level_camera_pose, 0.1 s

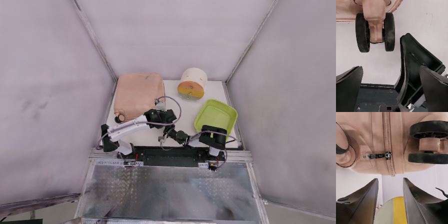R -22 837 382, -75 4 66, 4 -99 10, 31. L -48 751 356, -2 75 66, 100 -2 6, 77. Camera 969, 0 87 49, 100 0 0
R494709345425504566504401510031 L488688339498575566600498506077

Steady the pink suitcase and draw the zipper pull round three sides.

R495712347421505561495400503031 L485687340494572569600501508078
